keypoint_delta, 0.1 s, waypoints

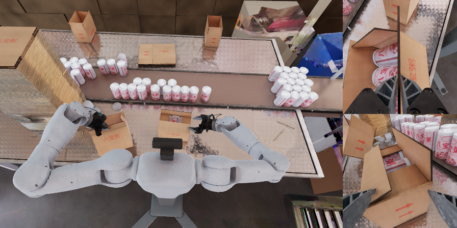R 148 1068 552, -81 49 33, 46 17 87, 82. L -352 975 463, 40 91 13, 32 -1 -95, 3. Camera 1222, 1 86 50, 100 -2 0

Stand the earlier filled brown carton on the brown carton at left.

R500500500503501502497500495 L499500500500499505503499497
